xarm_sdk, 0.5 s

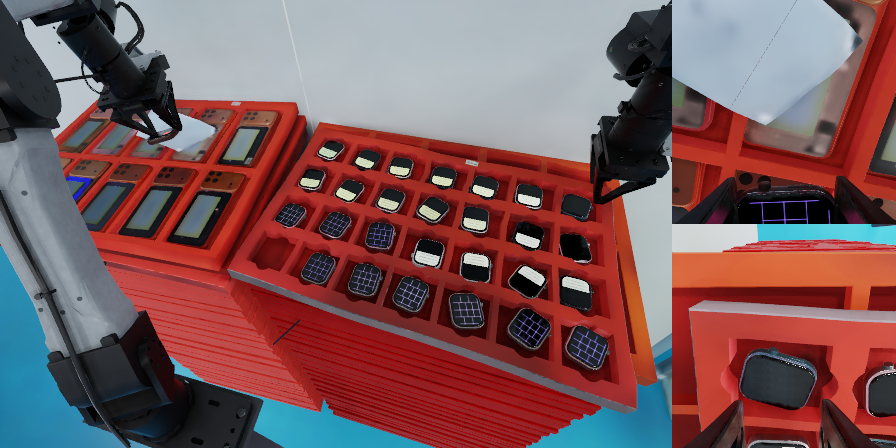R 444 -198 24, 2 3 -100, -100 3 -1, 39. L 400 523 117, 16 -2 -99, 31 -95 7, 48. Camera -19 30 465, 57 27 -77, 27 -95 -14
right.set_servo_cartesian([444.4, -197.7, 24.1, -179.2, 1.6, -91.7])
right.set_gripper_position(338)
left.set_servo_cartesian([399.8, 522.6, 116.8, 175.7, -8.5, 18.7])
left.set_gripper_position(419)

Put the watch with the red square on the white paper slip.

right.set_servo_cartesian([437.8, -197.9, 24.3, -180.6, 0.1, -97.4])
left.set_servo_cartesian([438.0, 546.9, 131.9, 179.4, -19.2, 18.4])
left.set_gripper_position(330)
